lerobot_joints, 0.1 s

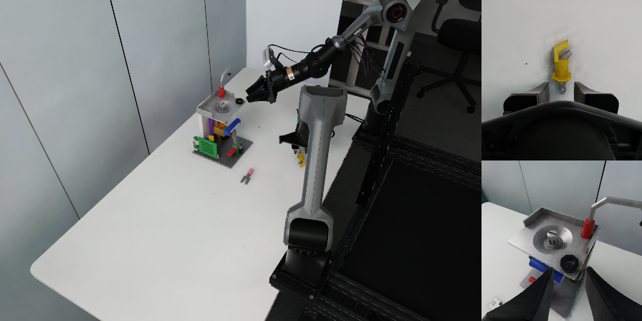R joints 25 91 -36 -13 -23 8, 374 -116 204, 76 44 -48, 51 -86 1, 34. L joints -67 131 -81 9 26 -19, 187 -140 33, 18 -27 -95, 84 54 0, 30. Camera -106 758 851, 37 -63 -69, -86 -51 0
{"right_j1.pos": 25.3, "right_j2.pos": 91.1, "right_j3.pos": -36.0, "right_j4.pos": -13.4, "right_j5.pos": -22.8, "right_j6.pos": 7.9, "right_grip.pos": 34, "left_j1.pos": -67.2, "left_j2.pos": 130.8, "left_j3.pos": -80.9, "left_j4.pos": 8.9, "left_j5.pos": 26.2, "left_j6.pos": -18.9, "left_grip.pos": 30}

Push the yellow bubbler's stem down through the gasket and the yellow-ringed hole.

{"right_j1.pos": 25.3, "right_j2.pos": 91.1, "right_j3.pos": -36.0, "right_j4.pos": -13.4, "right_j5.pos": -22.8, "right_j6.pos": 7.9, "right_grip.pos": 34, "left_j1.pos": -67.2, "left_j2.pos": 132.1, "left_j3.pos": -81.3, "left_j4.pos": 10.3, "left_j5.pos": 24.1, "left_j6.pos": -19.9, "left_grip.pos": 29}
